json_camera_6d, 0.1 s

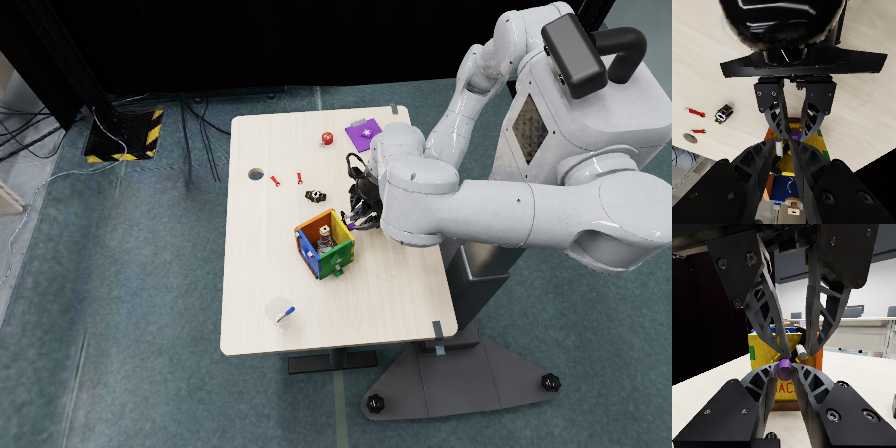R 52 0 1135, -84 46 -27, -54 -70 47, 18. L 49 -30 1112, -32 53 79, 49 80 -34, 17. Camera 1071, 0 -50 -86
{"right": {"position": [0.052, 0.000, 1.135], "rotation": [-0.026, -0.540, -0.841, -0.538, -0.702, 0.467], "gripper": 0.018}, "left": {"position": [0.049, -0.030, 1.112], "rotation": [0.814, -0.276, 0.511, 0.486, 0.804, -0.341], "gripper": 0.017}}

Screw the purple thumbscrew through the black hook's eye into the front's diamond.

{"right": {"position": [0.052, 0.000, 1.135], "rotation": [-0.027, -0.539, -0.842, -0.537, -0.702, 0.467], "gripper": 0.000}, "left": {"position": [0.052, -0.038, 1.099], "rotation": [0.811, -0.275, 0.516, 0.489, 0.804, -0.339], "gripper": 0.016}}
